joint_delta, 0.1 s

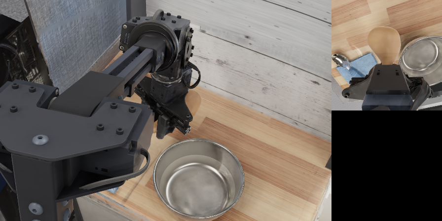R joints 14 19 8 5 69 28, 314 84 73, -13 3 -99, -31 -95 2, 16. Camera -14 -109 599, 53 29 -79, 48 -87 0

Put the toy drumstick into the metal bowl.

R450455529513556457484
